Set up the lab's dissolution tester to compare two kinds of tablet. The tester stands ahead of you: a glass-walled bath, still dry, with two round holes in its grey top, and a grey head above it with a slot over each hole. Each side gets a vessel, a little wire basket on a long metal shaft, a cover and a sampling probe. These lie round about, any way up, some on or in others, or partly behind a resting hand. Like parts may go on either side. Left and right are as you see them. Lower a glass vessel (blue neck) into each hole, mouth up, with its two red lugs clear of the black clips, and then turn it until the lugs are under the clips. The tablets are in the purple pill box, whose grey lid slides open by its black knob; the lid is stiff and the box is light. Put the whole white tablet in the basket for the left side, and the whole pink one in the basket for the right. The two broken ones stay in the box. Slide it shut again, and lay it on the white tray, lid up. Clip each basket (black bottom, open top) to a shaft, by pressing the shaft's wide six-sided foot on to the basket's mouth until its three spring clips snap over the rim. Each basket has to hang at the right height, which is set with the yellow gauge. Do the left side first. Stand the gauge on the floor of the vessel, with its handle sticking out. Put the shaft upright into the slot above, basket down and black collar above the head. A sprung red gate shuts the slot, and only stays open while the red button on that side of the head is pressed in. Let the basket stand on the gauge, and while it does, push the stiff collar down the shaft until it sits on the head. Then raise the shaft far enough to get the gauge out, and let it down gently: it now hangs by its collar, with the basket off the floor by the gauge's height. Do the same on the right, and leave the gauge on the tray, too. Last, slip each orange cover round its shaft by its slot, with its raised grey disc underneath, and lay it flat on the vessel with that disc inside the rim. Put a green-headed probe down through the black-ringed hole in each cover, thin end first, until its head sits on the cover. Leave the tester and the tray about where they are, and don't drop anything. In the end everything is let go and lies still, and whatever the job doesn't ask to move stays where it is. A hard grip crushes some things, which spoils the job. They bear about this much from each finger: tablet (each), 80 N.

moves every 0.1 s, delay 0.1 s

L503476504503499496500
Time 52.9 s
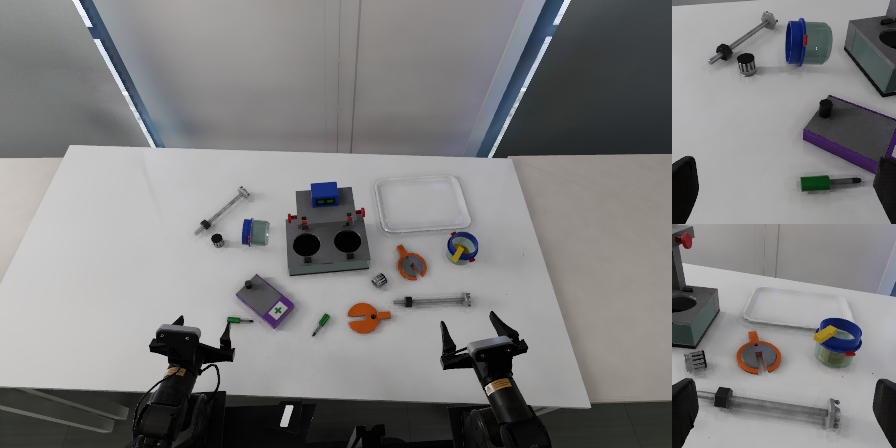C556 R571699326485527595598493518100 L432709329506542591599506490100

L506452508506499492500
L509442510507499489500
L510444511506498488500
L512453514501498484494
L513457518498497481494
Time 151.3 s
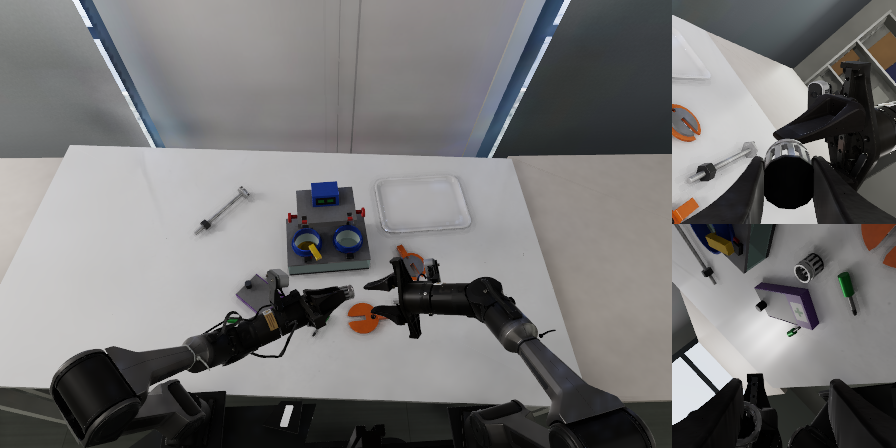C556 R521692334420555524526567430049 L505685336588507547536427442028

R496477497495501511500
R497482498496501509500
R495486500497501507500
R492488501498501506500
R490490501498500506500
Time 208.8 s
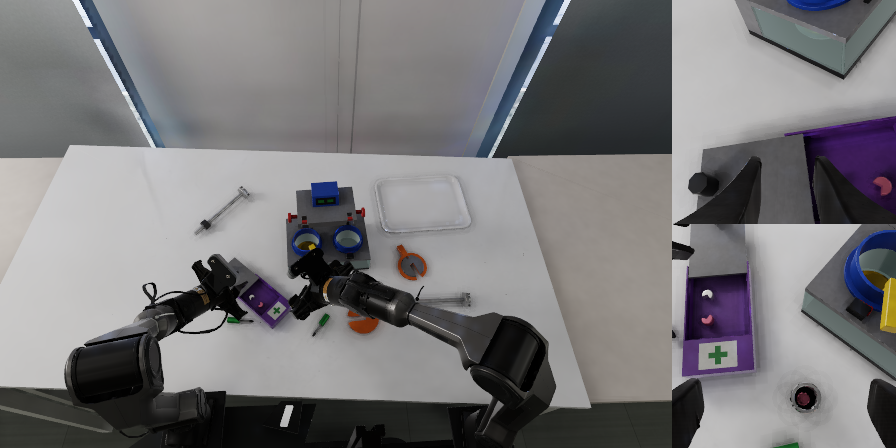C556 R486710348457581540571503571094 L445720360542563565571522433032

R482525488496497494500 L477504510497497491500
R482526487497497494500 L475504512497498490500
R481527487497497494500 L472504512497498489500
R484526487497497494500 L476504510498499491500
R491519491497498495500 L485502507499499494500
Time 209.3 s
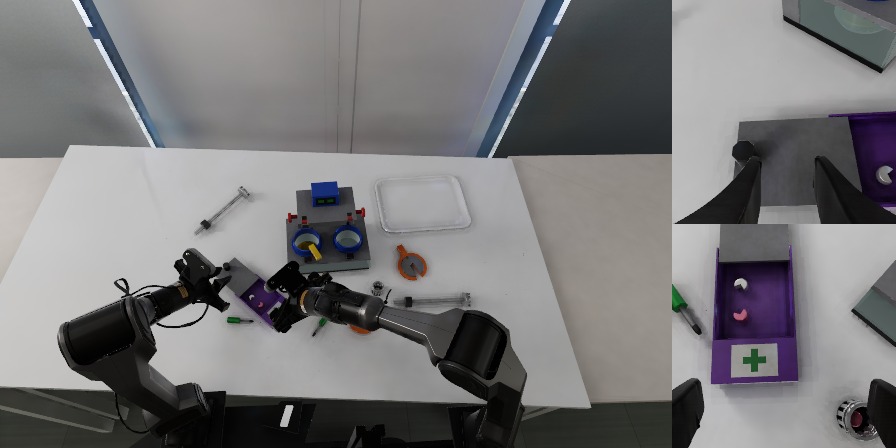C556 R476719344458584535567502575094 L434722364547560565576509436032

R494517494498499496500 L491503507499500495500
R496516496498499497500 L494504507499500496500
R496517496498500497500 L494504508499500497500
R497516497499500497500 L495504507500500497500
R496514496 L495503506
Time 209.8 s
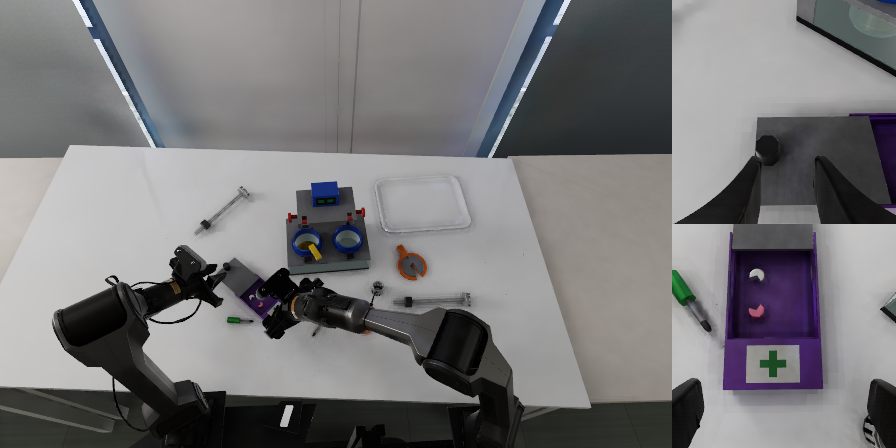C556 R472724342460586533565501576094 L431724367551558564577503436032

R496512497499499498500 L495503506
R496511498 L495502507500500498500
R496511498 L494502508
R498510498 L495501506
R499508497 L496500503
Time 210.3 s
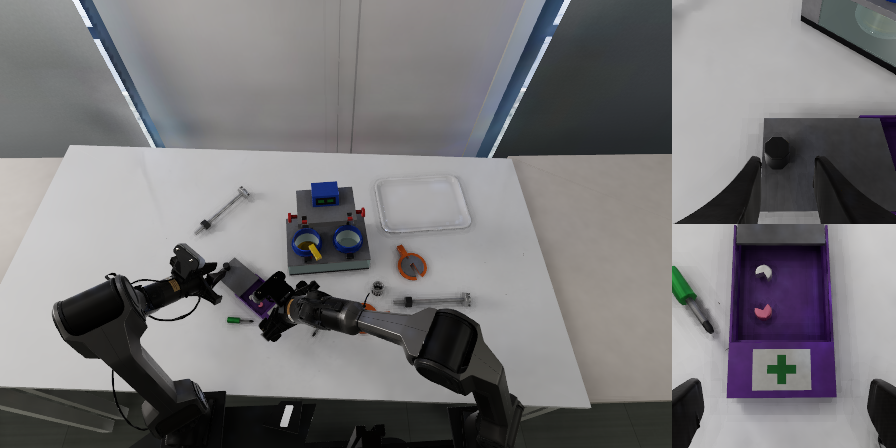C556 R470727342461586533565501576094 L431726369552557563577501436032

R500506498 L497499502
R501505498 L497499502
R501504498 L497499502
R501504498 L497499501
R501504499 L498499501
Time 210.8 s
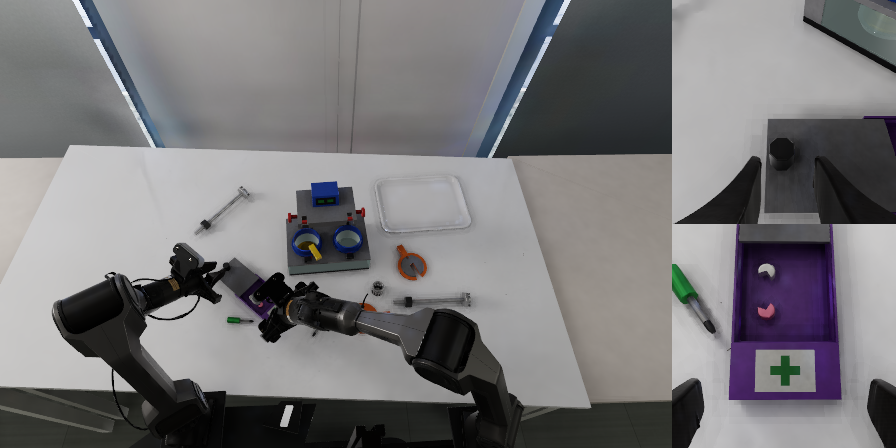C556 R470728342461586532564501576094 L430726370552556564577501436032

R501503499
R501502499
hold
hold
R498506503500500499500
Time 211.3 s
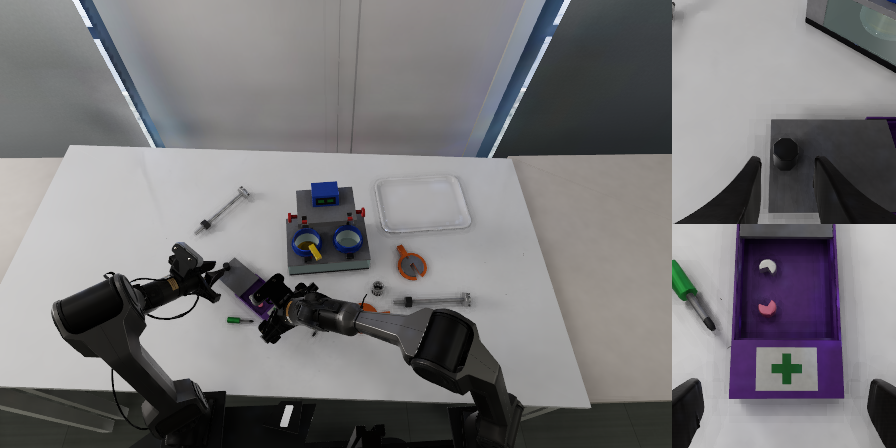C556 R470729341461586532564501577094 L430726370552556564577501436032

R495512506500500498500
R493515508 L505506505500501499500
R494515507 L509511511
R496512506 L510512513
R497509506 L509509513
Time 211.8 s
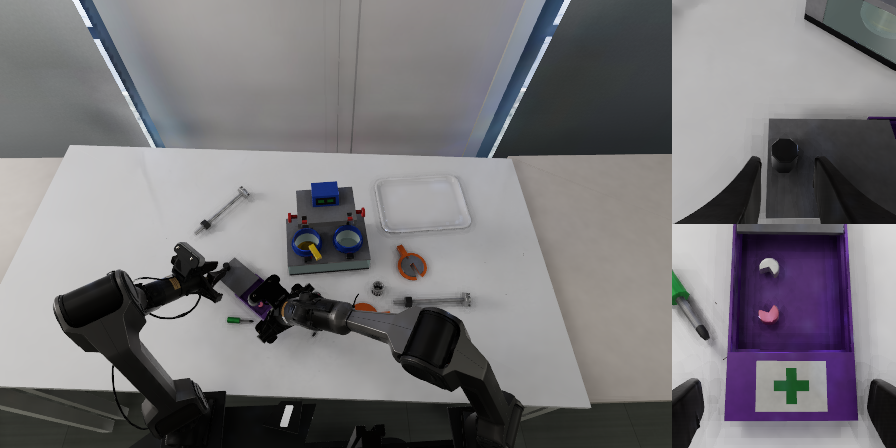C556 R467734343463587531564500577094 L431728371554556563576499436032

R497506506 L507507511
R496505506 L505506510
R497502506 L503504507
R498501505 L501503505
R499499505501500500491 L499502503500499501494
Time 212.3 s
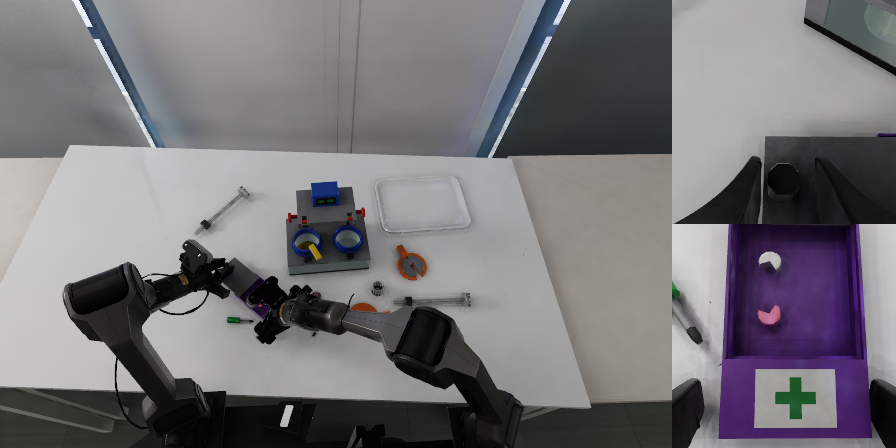C556 R466737343463588531564500577094 L434730374555555563576498435032

R499498505501500500491 L499502502500499501494
R500499505501500500489 L499502502500499502491
R502500504500500500494 L499502502500499502494
R502500503500500500480 L499502502500500501483
R502500502500500500482 L499501501500500501485
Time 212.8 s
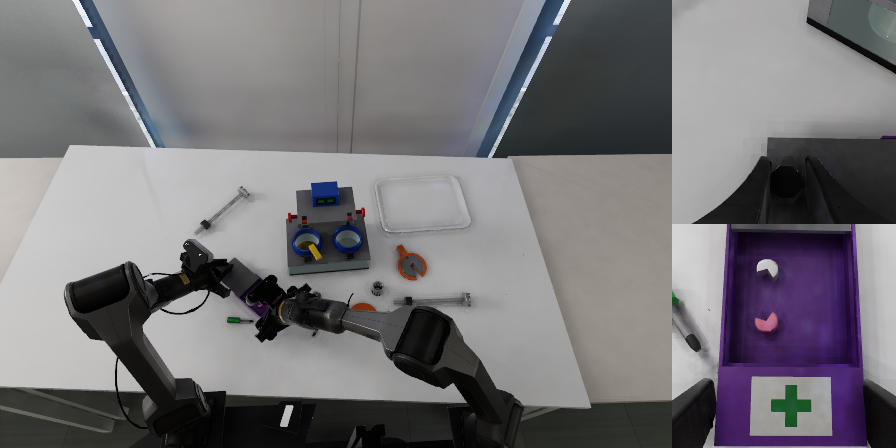C556 R466737344463587531564500577077 L434730375554556563577499436019

R501501501500500500489 L500501500500500501492
R501501500500500500489 L500501500500500500492
R501500500500500500489 L500501500500500500492
L506501494
L513501489
L519501484
L523500481
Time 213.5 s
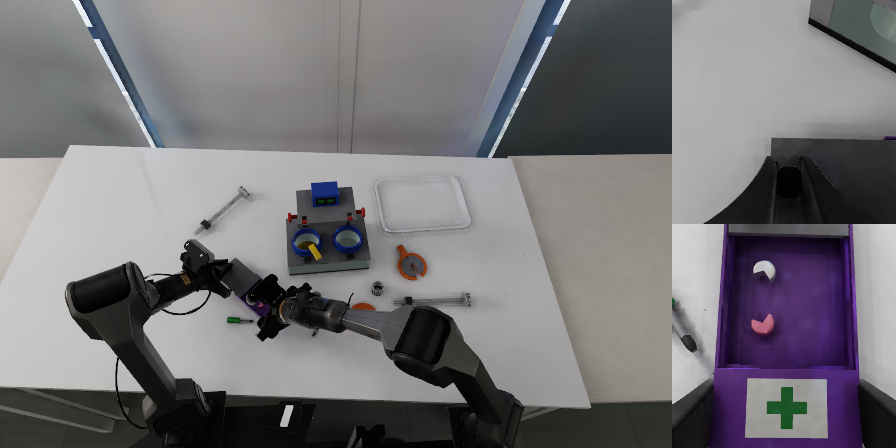C556 R466737344463587531564500577074 L435731375553555564577500436016

L524500480
L524500479
L523500480
L521500481
L518500484
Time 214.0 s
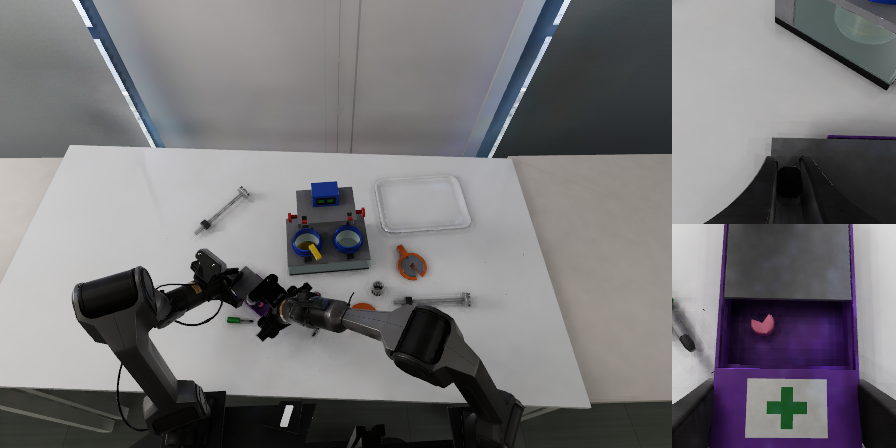C556 R466737345463587532564500577074 L443731368553555565577500437015

L515500486
L514500487
L513500488
L512500489
L511500489
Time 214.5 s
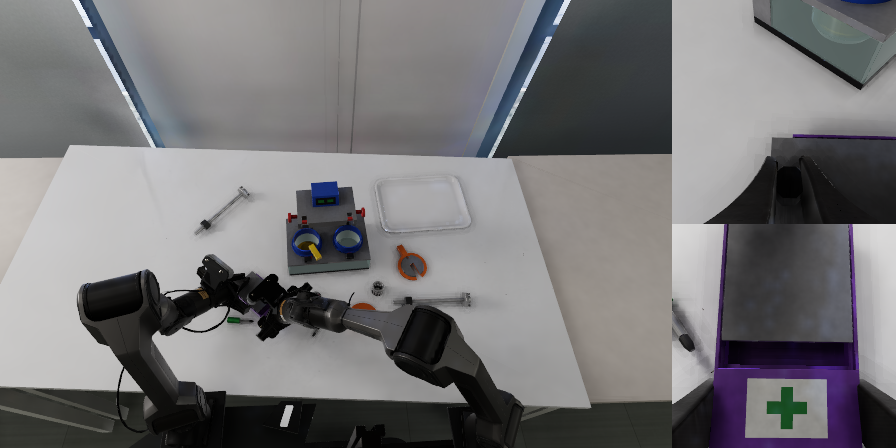C556 R466737345463587532564500577074 L447731365552555565577500437015

L511500489
L510500489
L508500491
L507500493
L506500494
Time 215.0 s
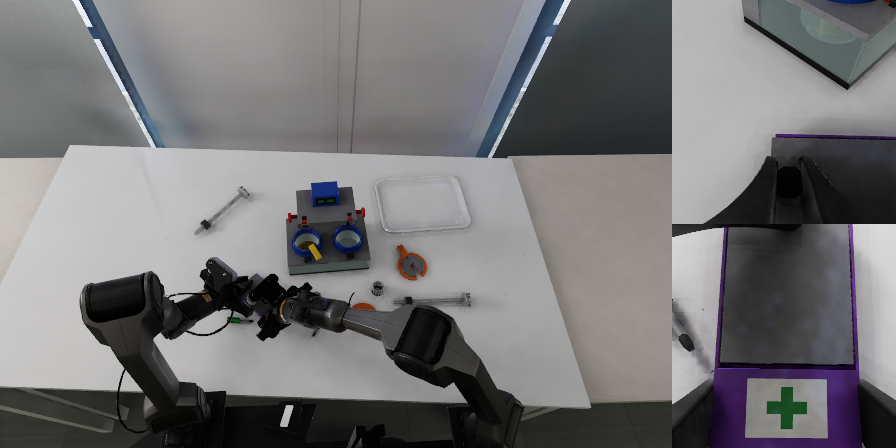C556 R466737345463587532564500577074 L449731363552555565577501437015

L505500494
L505500494
L505500494
L504499495
L503499496
L503499497
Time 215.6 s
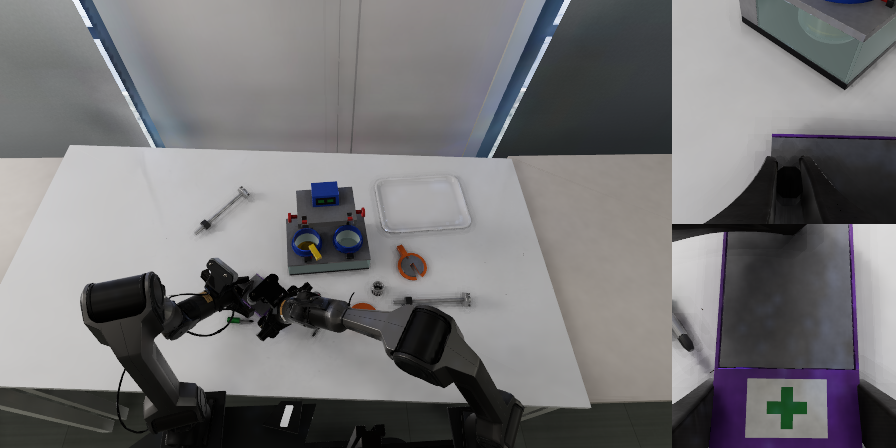C556 R466737345463587532564500576074 L449731363552556565577501437015

L503499497
L502499498
L502499498
L502499498
L502499499
L502499499
L502499499
L502499499
L502499499
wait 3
L501500500500501499522
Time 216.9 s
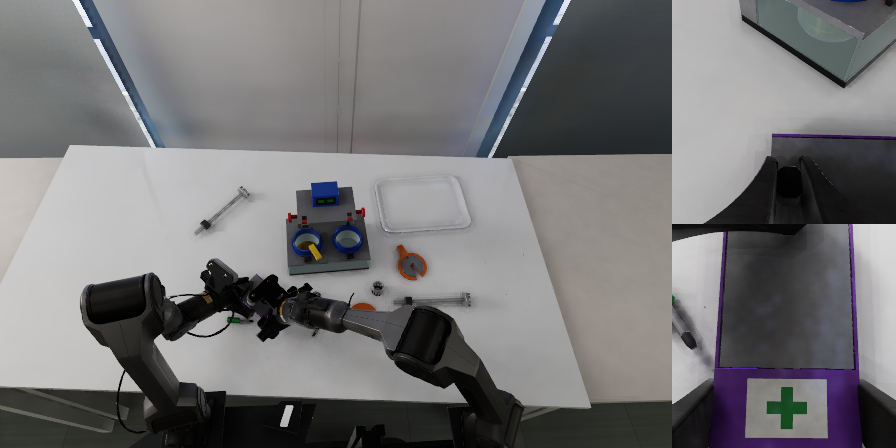C556 R466737344463587531564500577074 L449731363552556565578501437015

L501499500500501499522
L500499501500501500515
L495501504
L495501504
L495501504
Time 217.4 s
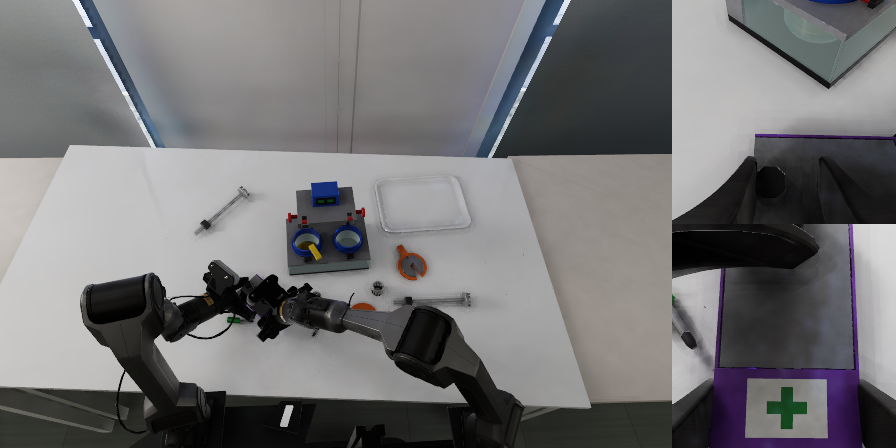C556 R466737344463587531564500577074 L451730361555555563576498435036

L495501504
L490487499
L486474493
L486472491500498501500
R500490500 L477474491499493501500
R500480500 L468474493498489500500
R500481500 L466481495497487500500
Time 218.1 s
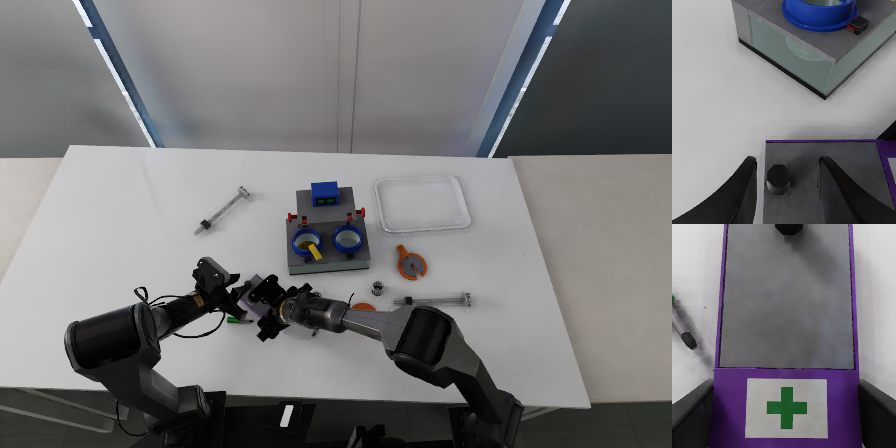C556 R466737344463588531564499577074 L446720358553555565577501436036

R500483500 L472489498497489500500
R499484501 L476494502499490500500
R498484501 L478495504500491500500
R498487502 L481495504500492500500
R498492501 L483496504500493500500
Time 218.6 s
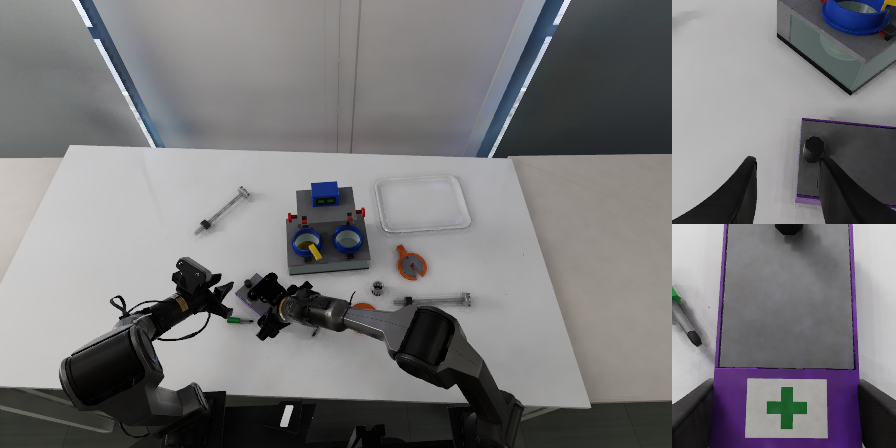C556 R467734344464588531564499577074 L438716357546556569583499445036

R500497501 L484496505500493501500
L484496505501494501500
L484496505501494501500
L486496504500494501500
L490496504500496500500
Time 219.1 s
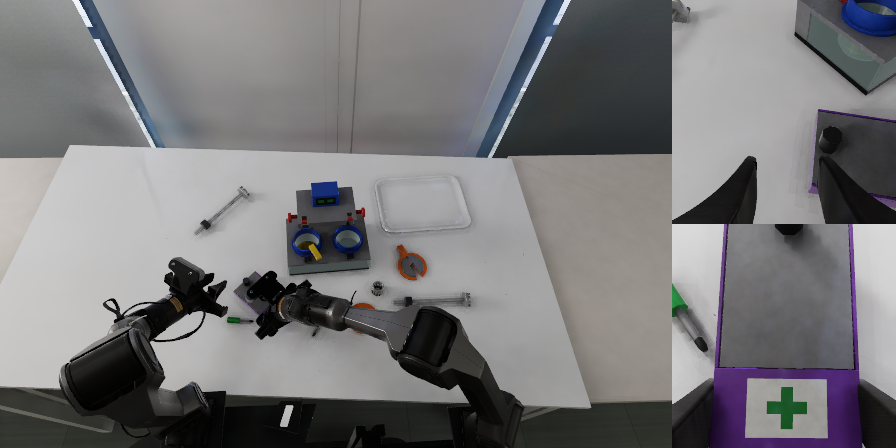C556 R466732344463588531564500577074 L434715357542556571586499449036

L492497504500496500500
L492498504501497500500
L493498504501497500500
L493498504501497501500
L495498504
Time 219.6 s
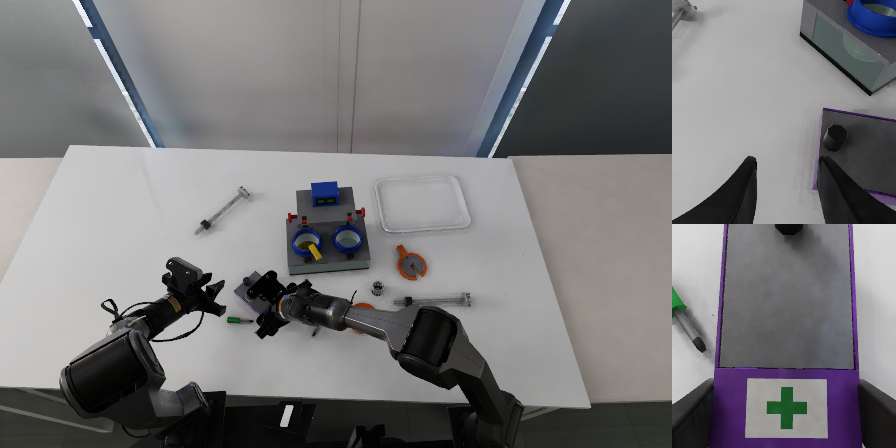C556 R466732344463588531564500577074 L433715357541556571587499450036

L495499503
L497499502
L498499502
hold
hold
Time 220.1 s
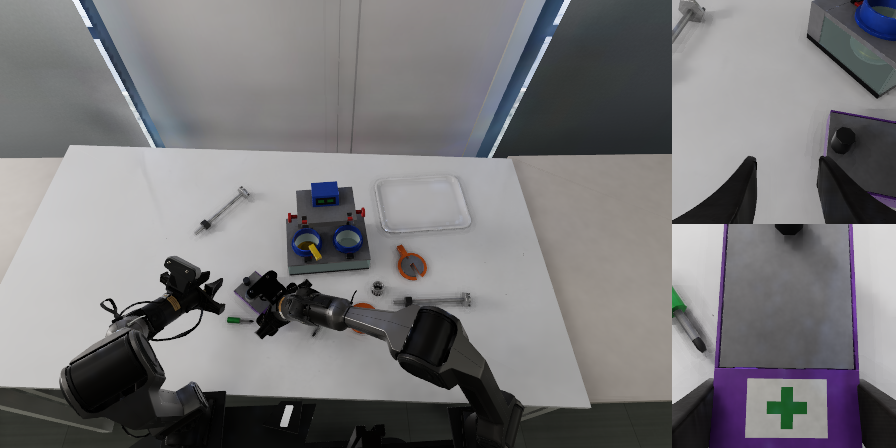C556 R466732344463588531564500577074 L432715358540556573588499452036

hold
hold
R507487497
R513474494500501500490
R528464488500503500490
R540460484500505500490
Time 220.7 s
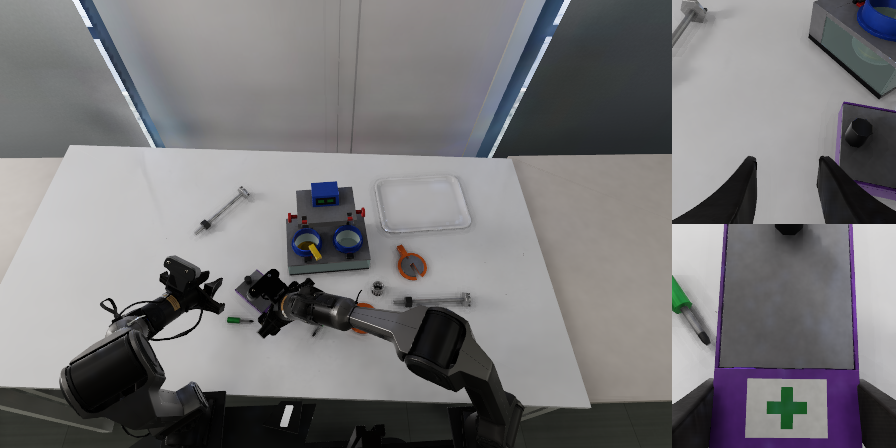C556 R469727343463587532564500577074 L432715358539556573588500453036

R546471484499506500490
R546482487499507500490
R542491491500507499490
R542497494500508499490
R542499495501508499490
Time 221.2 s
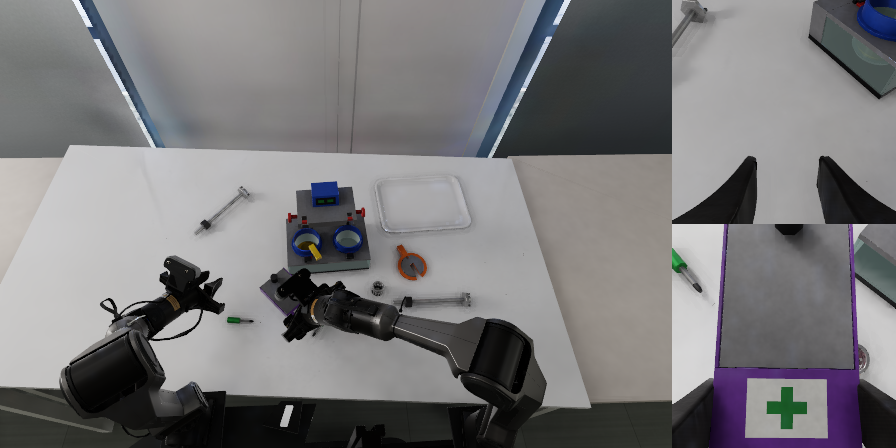C556 R486715337465587534571501571074 L432715358539556573588500453036

R544500496501508500490
R529501498501505500490
R529501500501506501490
R532501501501507501490
R540501501501509501490
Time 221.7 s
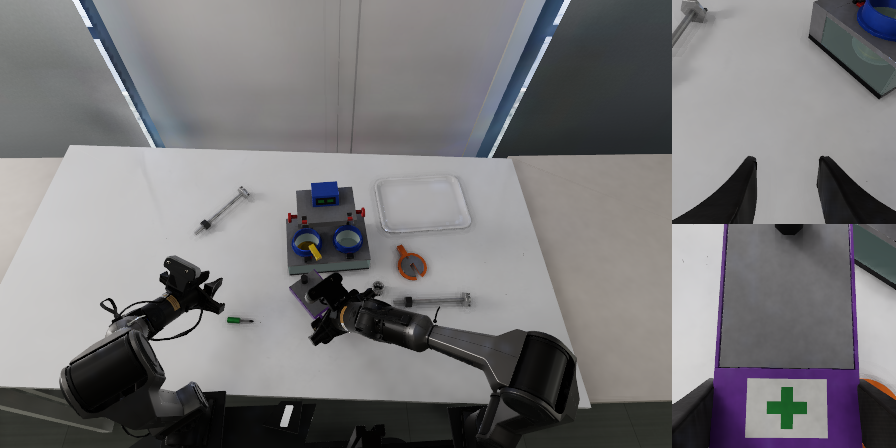C556 R502715335469587537577501563074 L432715358539556573588500453036

R529501502501507500490
R529502503501507500490
R533503505501508500490
R541504505500510499490
R530504504500508499490
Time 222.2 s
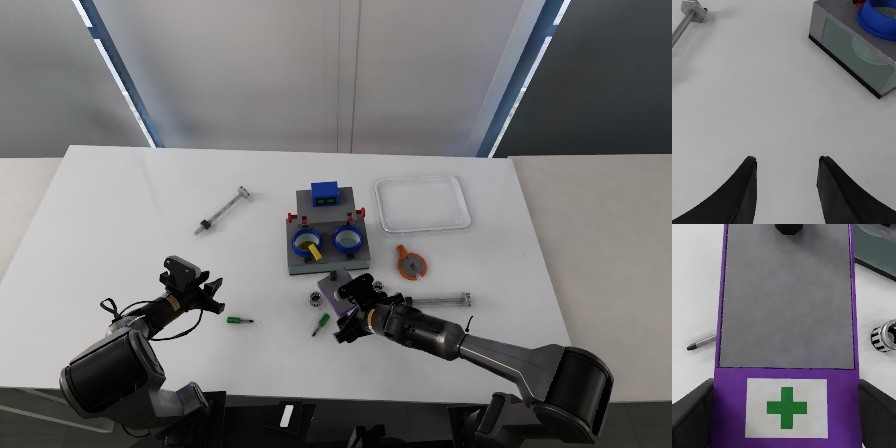C556 R517714335473587541585501553074 L432715358539556573588500453036

R530503506500508499490
R534504509500509499490
R542505511500511499490
R542506514500511499490
R539505517500511499490
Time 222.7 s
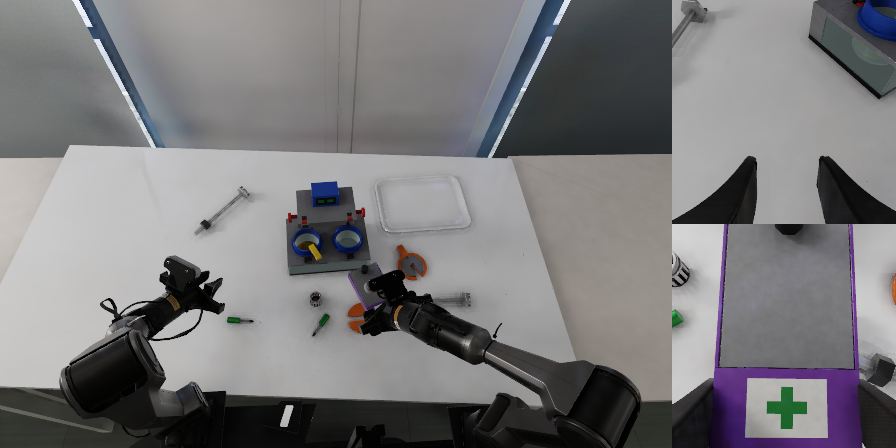C556 R532715338480587545592501540074 L432715358539556573588500453036

R535504519500510500490
R533503524500510500490
R531503528501509500490
R529504531501509500490
R525505536500508500490
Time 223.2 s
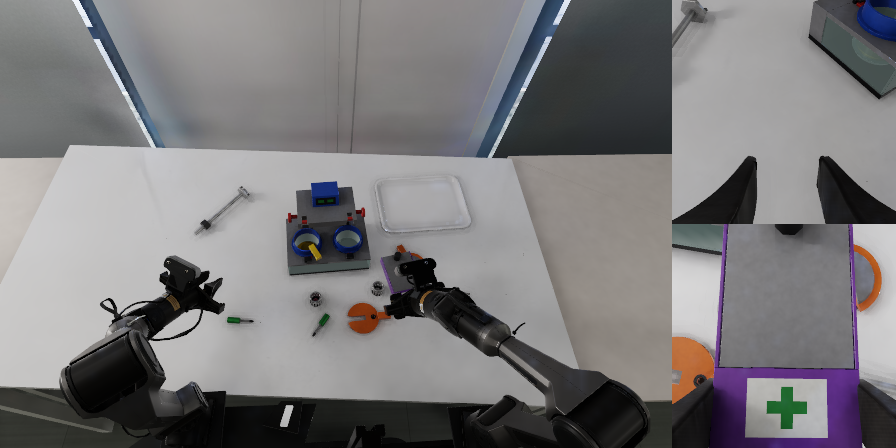C556 R548715346488587548597500524074 L432715358539556573588500453036

R521504540500507500490
R518503541501507500490
R513504543501506500490
R509505545501505500490
R506505545501504500490
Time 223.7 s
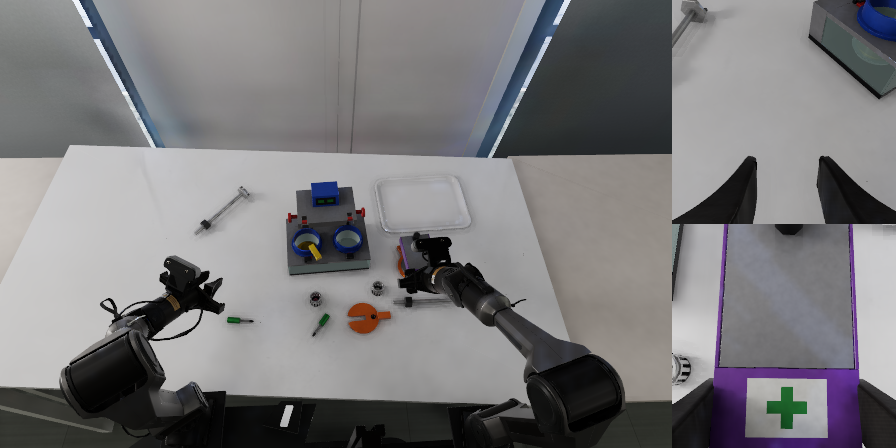C556 R557717361494587549599500513074 L432715358539556573588500453036

R501506546
R497507546
R495507547501501500490
R494507547
R493508547
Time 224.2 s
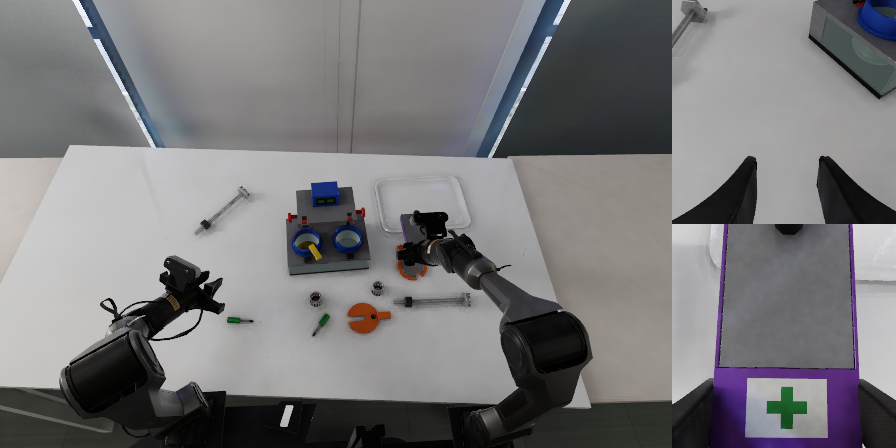C556 R557719381495586550600500510074 L432715358539556573588500453036

R493509546500501500490
R495508530
R496508530
R495508534499501499490
R494508542
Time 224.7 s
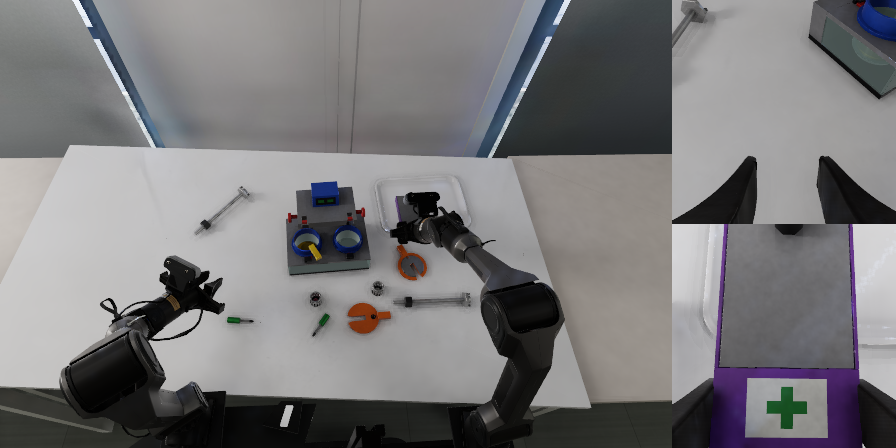C556 R556721395496586551600499509074 L431715358539556573588500453036

R496507530
R496508530500501499490
R495510534
R495510539
R497508528
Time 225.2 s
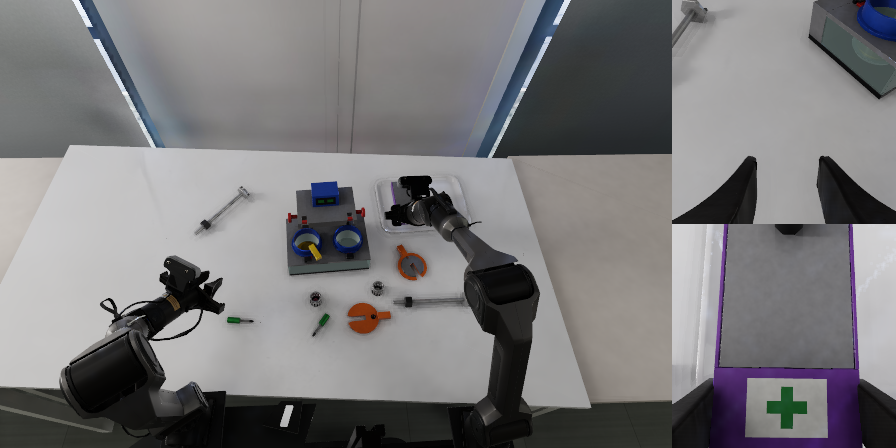C556 R554723409497586551600499508074 L431715358539556573588500453036

R498514518
R498520511500501500490
R498522510
R498517508
R498513507
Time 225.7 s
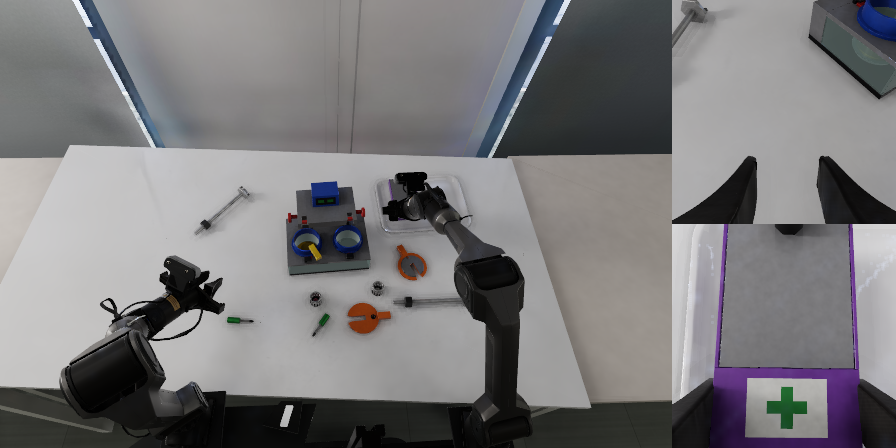C556 R553729415498587549600498508074 L431715358539556573588500453036

R498509507
R498509506
R499511505
R499512503
R499513502
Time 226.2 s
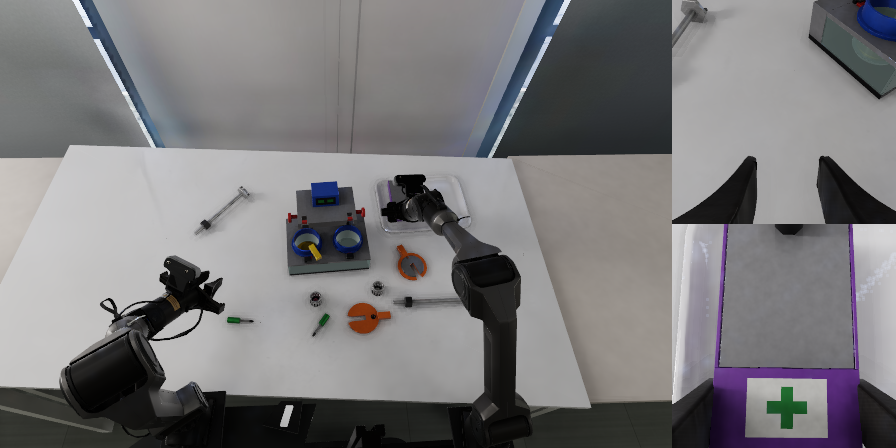C556 R553732416497586551600499507074 L431715358539556573588500453036

R499514501
R499512501
R499510501
R499507501
R499505501
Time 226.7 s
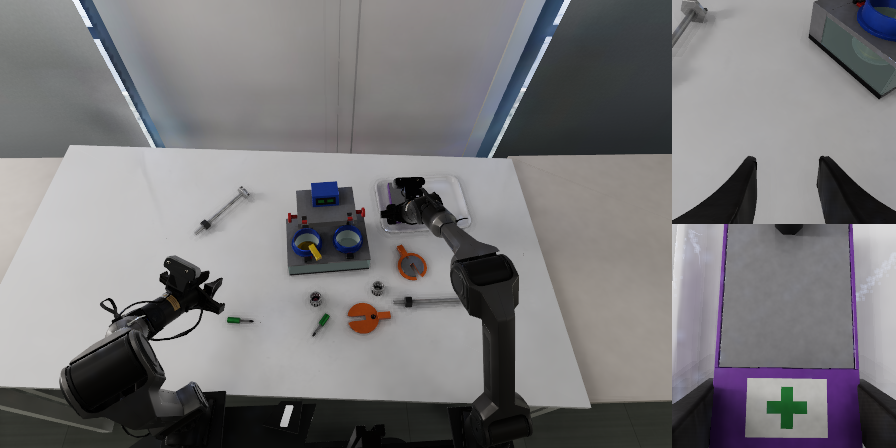C556 R553735416497586551600499507074 L431715358539556573588500453036

R499505501
R499505501
R499505500
R499504500500499500521
R498502500500499500521
R498501499500500500514
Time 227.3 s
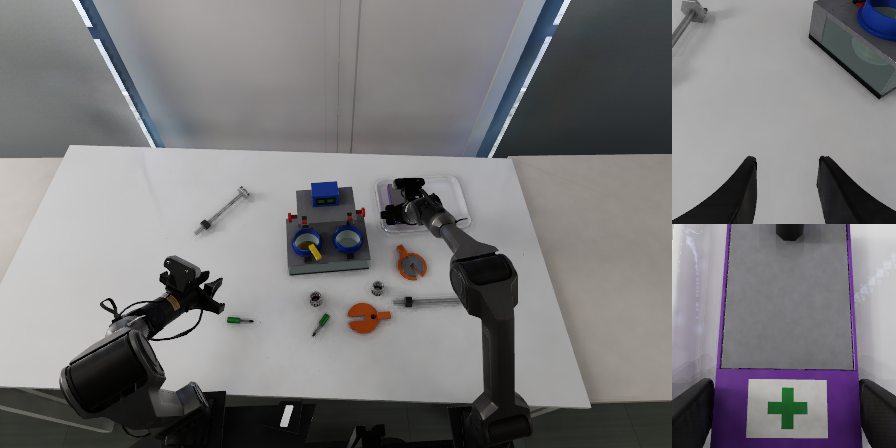C556 R553736417497585552600499507086 L431715358539556573588500453036

R499502498
R500503497
R500502497
R500502498
R501502498
R501502498
R501502498
R501502498
R501502498
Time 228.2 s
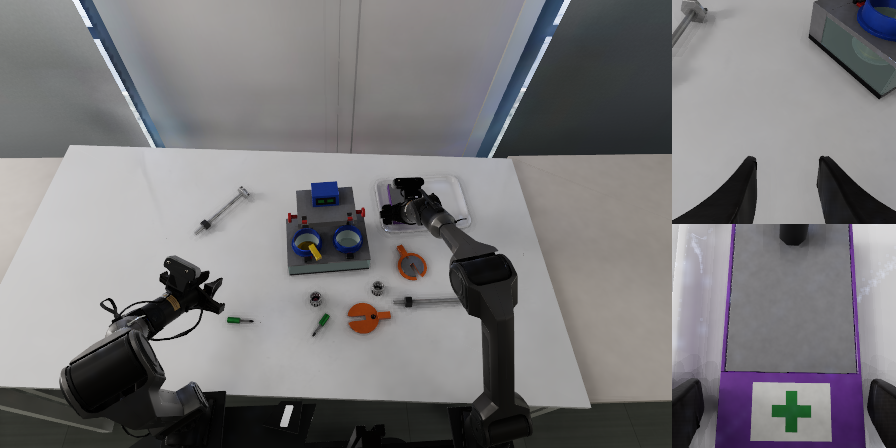C556 R553735417497585552600499507094 L431715358539556573588500453036

hold
hold
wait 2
R500486495500499500500
R499472489
R496461480498496497494
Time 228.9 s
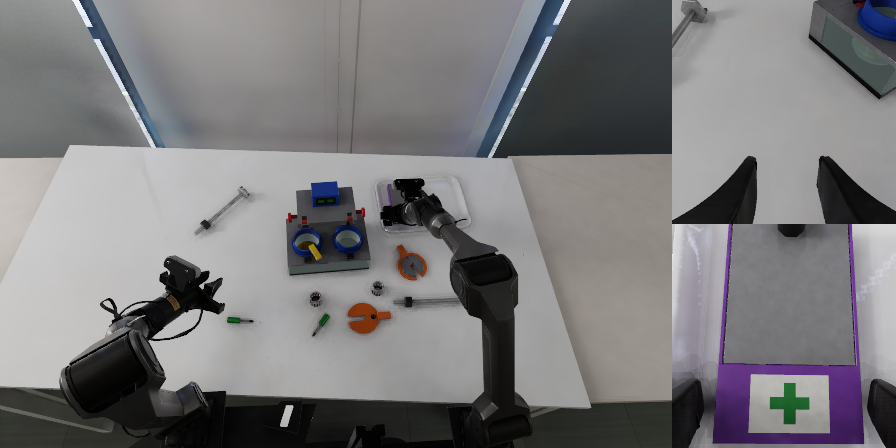C556 R553735416498586551600498507094 L431715358539556573588500453036

R493456474497492495494
R490460465495487492486
R489465458493483490489
R490471456492482489485
R491476457492482489490
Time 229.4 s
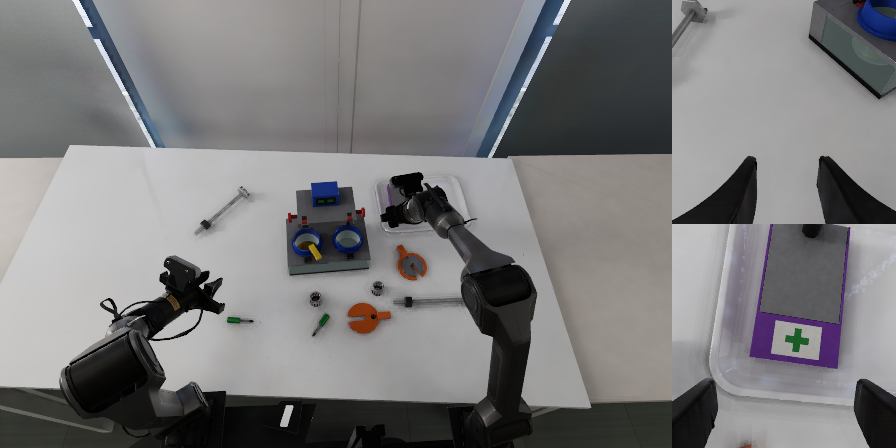C556 R551718404499589546597489521076 L431715358539556573588500453036

R493483468494487492495
R494486468493486492489
R495487464493484491489
R496490473494487493494
R496492472494486493489
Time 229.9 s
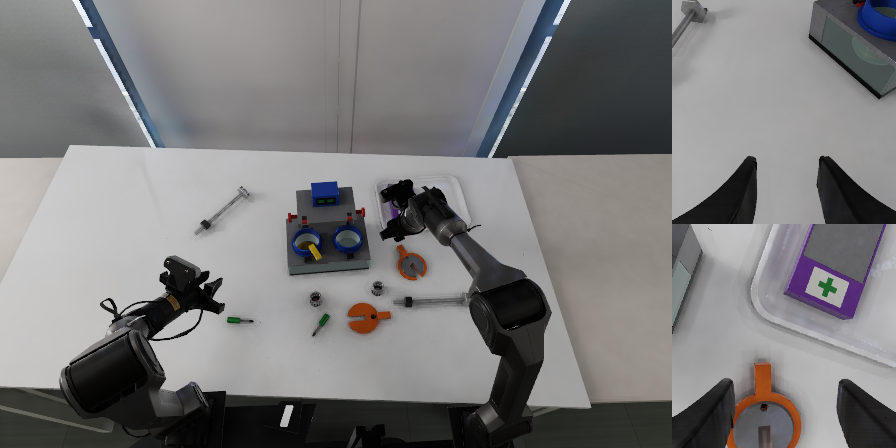C556 R548711389502593537589482542058 L431715358539556573588500453036

R495493469493483492490
R496494464492480490485
R496495462491479490490
R496499464491479490489
R497502466491478490493
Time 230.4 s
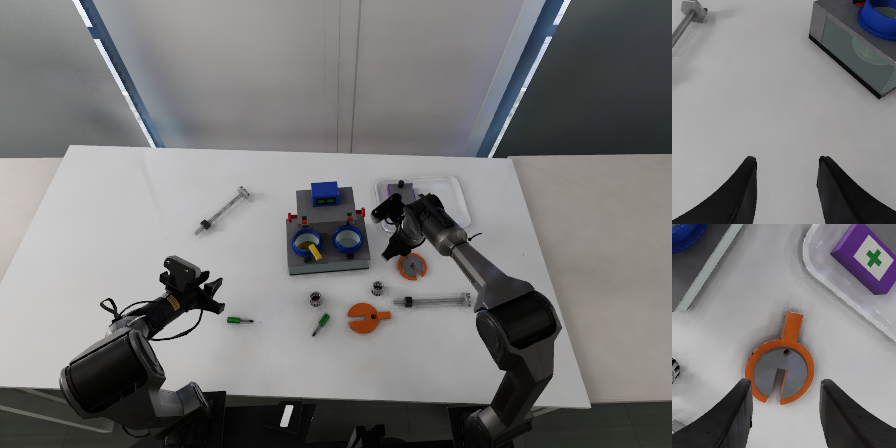C556 R546708376505596527573478564037 L431715358539556573588500453036

R497505469491478490500
R497507470491478491500
R497509472491478491500
R497512474490478491500
R496514477490478492500
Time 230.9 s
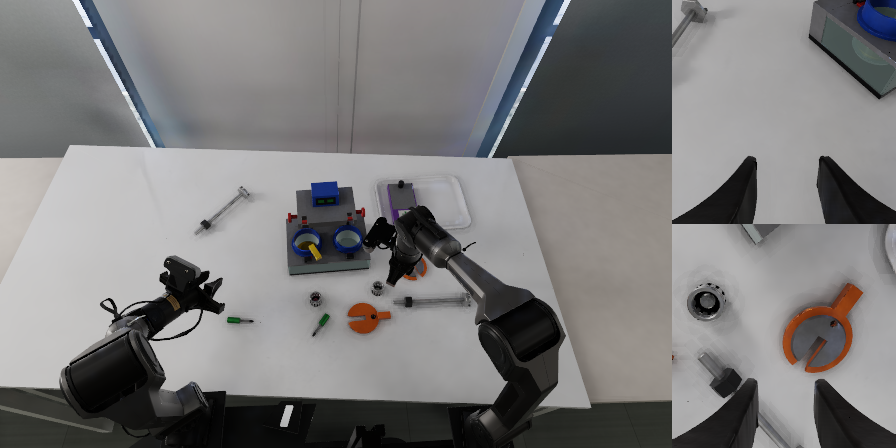C556 R544711364510598517548480585032 L431715358539556573588500453036

R495517478491477493500
R496521478490477492500
R496525479489478492500
R497525481489479492500
R498524483489482493500
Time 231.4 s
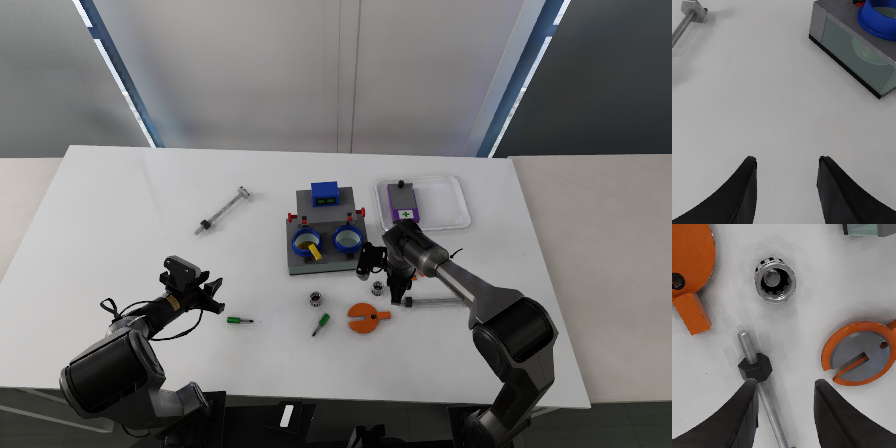C556 R541717356515598509519488598032 L431715358539556573588500453036

R499521485491485494500
R500514490494490496500
R501513493495494497500
R501512496497496498500
R502513497497496498500
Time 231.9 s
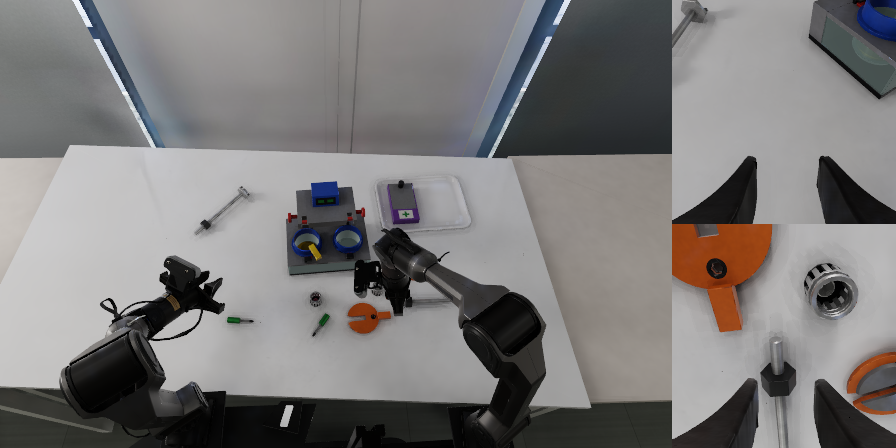C556 R540723352520598503503496600032 L431715358539556573588500453036

R501513498498496499500
R500513498498496499500
R499513499498496499500
R500512499498497499500
R500509499499497500500
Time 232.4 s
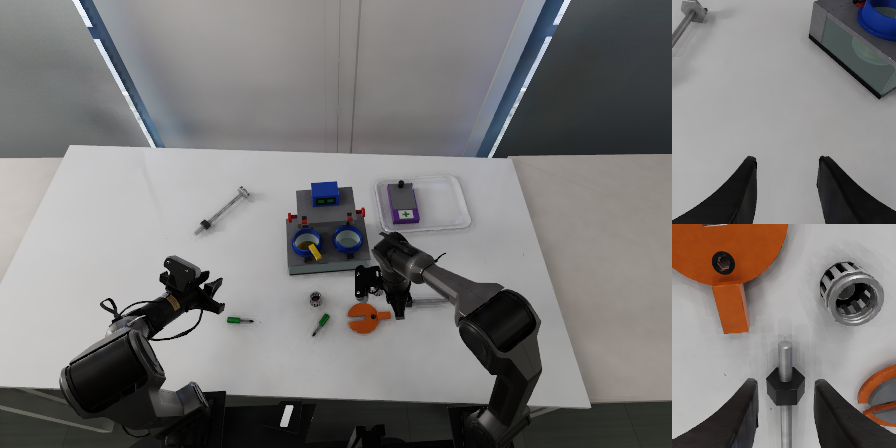C556 R541727351521598501499499600032 L431715358539556573588500453036

R500507499
R499505500
R499503501
R499503501
R499503500
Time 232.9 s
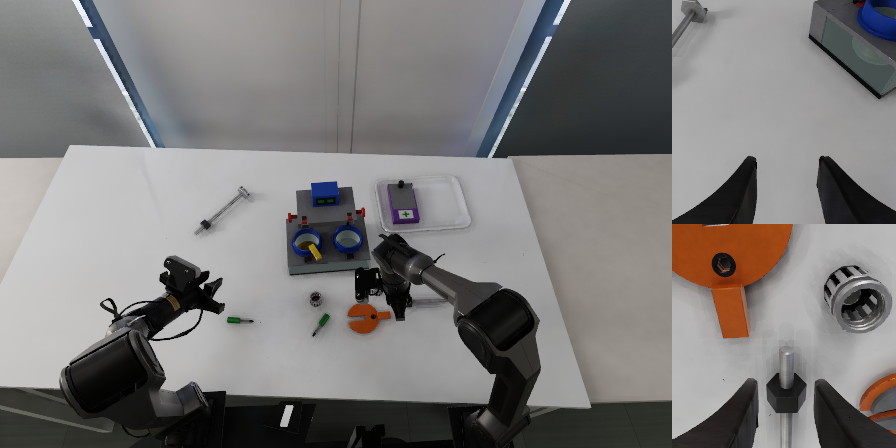C556 R541728350521598501498499600032 L431715358539556573588500453036

R499503500
R499502500
hold
hold
hold
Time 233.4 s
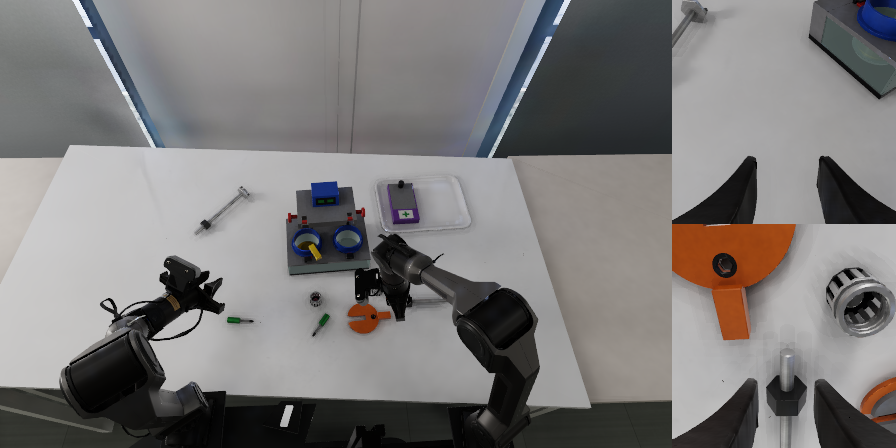C556 R541729350521598501497500600032 L431715358539556573588500453036

hold
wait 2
R502509500
R505519501500501500500
R505522501
R505519502
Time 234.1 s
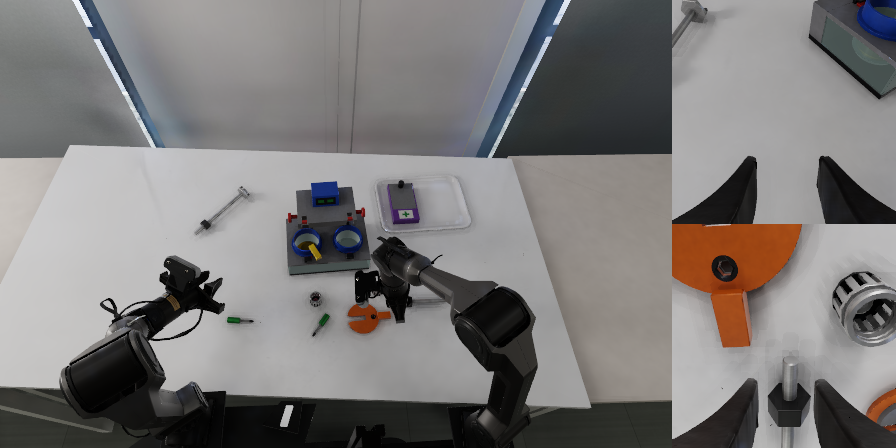C556 R541732350521598500496500600032 L431715358539556573588500453036

R505514502
R506511502
R505507502500502499495
R504504502500502499495
R504502501500502500491
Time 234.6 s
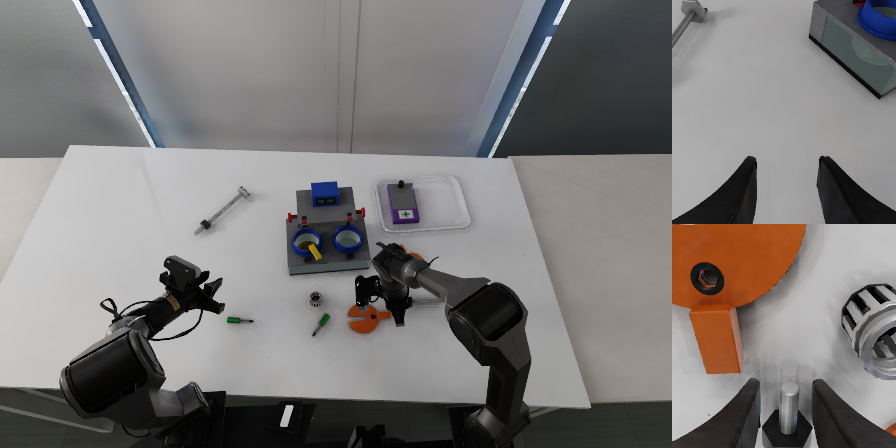C556 R542738350521598501495500600028 L431715358539556573588500453036

R503501502501502500493
R503500502501502500491
R503500501500502500494
R503500500500502500482
R502500500500501500484
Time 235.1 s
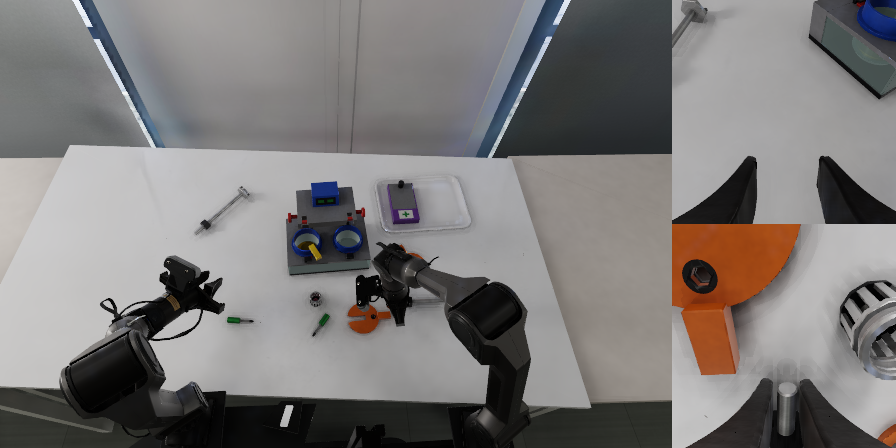C556 R542738351521598501496500600012 L431715358539556573588500453036

R501500500500501500491
R501500500500500500491
R501500500500500500491
R500490499
R500479499
R500480499
R499485500
R497491502
